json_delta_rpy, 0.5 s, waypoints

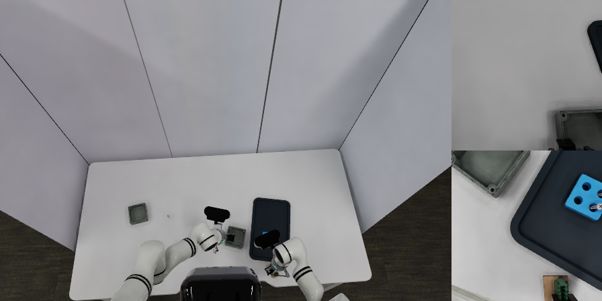R 217 -207 23, 0 0 -100, 39 -92 0, 13. L 356 -21 25, 27 -21 -94, -26 -96 14, 4. Camera -9 -13 1401, 49 -1 -87, -3 -100 0

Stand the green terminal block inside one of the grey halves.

{"right": {"position": {"x": 10.3, "y": 8.9, "z": 35.5}, "rotation": {"roll": 3.0, "pitch": -2.5, "yaw": 11.9}, "grip": 0.00}, "left": {"position": {"x": -24.3, "y": 11.5, "z": 20.3}, "rotation": {"roll": -0.2, "pitch": 0.1, "yaw": -7.5}, "grip": 0.00}}
